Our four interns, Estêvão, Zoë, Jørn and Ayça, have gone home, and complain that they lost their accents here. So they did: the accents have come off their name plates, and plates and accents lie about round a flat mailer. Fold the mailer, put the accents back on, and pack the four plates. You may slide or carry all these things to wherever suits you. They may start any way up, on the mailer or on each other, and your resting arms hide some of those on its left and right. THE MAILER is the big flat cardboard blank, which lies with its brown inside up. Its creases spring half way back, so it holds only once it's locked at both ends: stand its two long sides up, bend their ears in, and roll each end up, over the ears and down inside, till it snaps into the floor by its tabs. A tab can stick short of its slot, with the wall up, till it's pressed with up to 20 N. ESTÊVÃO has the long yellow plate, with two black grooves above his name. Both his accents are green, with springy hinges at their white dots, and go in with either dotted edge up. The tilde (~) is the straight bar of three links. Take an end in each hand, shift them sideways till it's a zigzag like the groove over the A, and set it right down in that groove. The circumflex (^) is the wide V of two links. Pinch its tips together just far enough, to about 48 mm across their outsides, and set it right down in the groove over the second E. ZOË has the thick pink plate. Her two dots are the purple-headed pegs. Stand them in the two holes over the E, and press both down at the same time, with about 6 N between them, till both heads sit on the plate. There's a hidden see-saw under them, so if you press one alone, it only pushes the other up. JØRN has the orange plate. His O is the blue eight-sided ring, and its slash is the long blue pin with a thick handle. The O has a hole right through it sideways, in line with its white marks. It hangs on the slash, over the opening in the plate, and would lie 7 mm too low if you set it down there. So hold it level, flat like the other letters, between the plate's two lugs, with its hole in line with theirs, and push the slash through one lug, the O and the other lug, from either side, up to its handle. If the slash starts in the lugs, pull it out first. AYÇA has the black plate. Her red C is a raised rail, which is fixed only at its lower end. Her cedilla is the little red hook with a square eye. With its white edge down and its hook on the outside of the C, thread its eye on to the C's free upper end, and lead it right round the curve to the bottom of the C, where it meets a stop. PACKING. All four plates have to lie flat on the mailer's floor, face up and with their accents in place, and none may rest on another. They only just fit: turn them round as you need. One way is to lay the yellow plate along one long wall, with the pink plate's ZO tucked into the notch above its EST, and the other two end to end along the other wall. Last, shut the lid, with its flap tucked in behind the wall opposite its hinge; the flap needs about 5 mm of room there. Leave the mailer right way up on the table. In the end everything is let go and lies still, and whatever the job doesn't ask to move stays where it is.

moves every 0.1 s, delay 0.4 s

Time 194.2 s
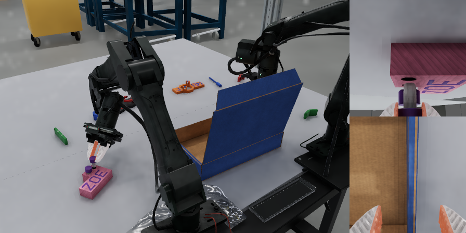C531 R569629483500600503585499553045 L438642428473571435592500461018

hold
L499502501
L500504501
L500506501
L500506500
L500507499500499500490
L501508499
L501507499
L502505499
L501502499
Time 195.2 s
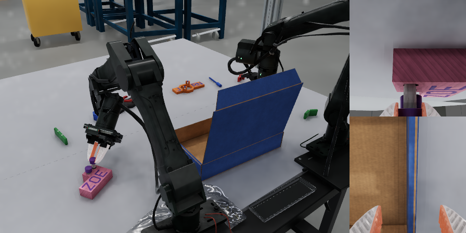C531 R569629483500600503585499553045 L437643429473571435592500461018

L502502499
L502502499
L501501499
L501501499
